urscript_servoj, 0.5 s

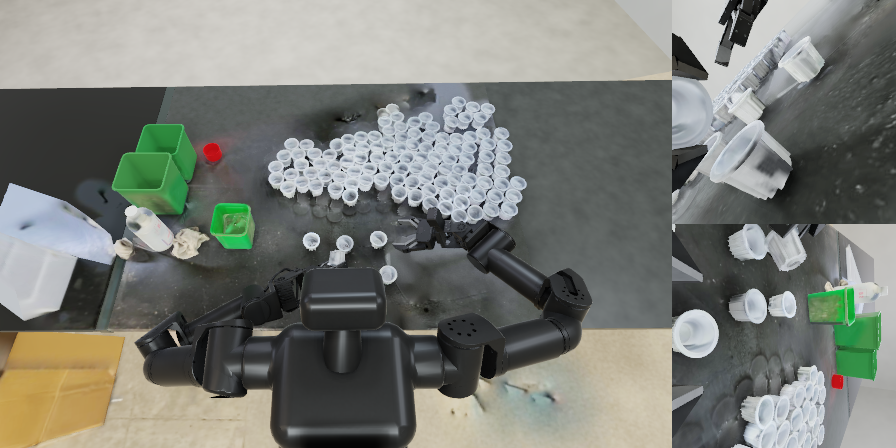R joints -49 -72 78 -101 -54 -6 38, 430 -184 112, 24 87 -42, 96 -27 0, 81. L joints -4 54 -46 -135 -96 -11 -25, 330 11 95, 58 -70 -42, 37 68 -63, 54. Camera -91 0 1195, 46 1 -89, 0 -100 -2
servoj([-0.8544, -1.2615, 1.3602, -1.7657, -0.9478, -0.1106, 0.6671]) # right
rq_move(61) # right
servoj([-0.0721, 0.9364, -0.8075, -2.3505, -1.6698, -0.1928, -0.4416]) # left
rq_move(127) # left

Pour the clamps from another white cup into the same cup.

rq_move(58) # right
servoj([0.0532, 0.9768, -0.7020, -2.3719, -1.3310, -0.0456, -0.4265]) # left
rq_move(150) # left
